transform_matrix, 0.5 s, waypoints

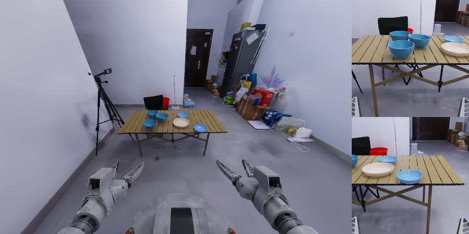R 345 -247 193, 94 3 -34, 3 -100 0, 119. L 340 251 180, 93 -2 -36, -2 -100 2, 119. Base. Camera 37 25 630, 86 0 -50, 0 -100 0
right matrix: 0.338 0.031 0.941 0.345 0.008 -1.000 0.030 -0.247 0.941 -0.003 -0.338 0.193; gripper: 0.119
left matrix: 0.356 -0.018 0.934 0.340 0.008 -1.000 -0.023 0.251 0.934 0.016 -0.356 0.180; gripper: 0.119
base: 0.000 0.000 0.000

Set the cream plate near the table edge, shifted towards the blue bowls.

right matrix: 0.338 0.031 0.941 0.345 0.008 -1.000 0.030 -0.247 0.941 -0.003 -0.338 0.192
base: 0.024 0.002 0.000
